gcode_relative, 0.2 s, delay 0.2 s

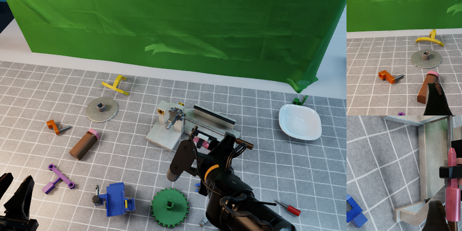R 376 -55 125, 74 8 -67, 66 -28 70, 31. L 206 305 216, 97 5 -25, 3 -100 -9, 34. Camera 93 -7 661, 57 9 -82, 16 -99 0

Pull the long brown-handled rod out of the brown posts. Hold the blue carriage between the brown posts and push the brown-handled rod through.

T1 G91 G1 X0.0 Y0.0 Z0.0 A0.0 B0.0 C0.0 S31.6
T2 G91 G1 X0.1 Y-0.3 Z0.6 A0.0 B0.0 C0.0 S33.2
